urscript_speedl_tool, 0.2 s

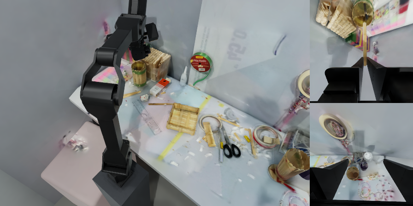R 497 413 222, 49 64 59, 78 -2 -62, 86. L -93 455 714, -18 64 75, -94 11 -31, 6. Camera 699, 0 77 64, 100 0 0

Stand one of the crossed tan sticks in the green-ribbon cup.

speedl(in_tool([0.000, 0.000, 0.000, 0.00, 0.00, 0.00]), a=5) # right
rq_move(0) # right
speedl(in_tool([-0.016, -0.046, 0.030, -0.01, -0.20, 0.48]), a=5) # left
rq_move(254) # left
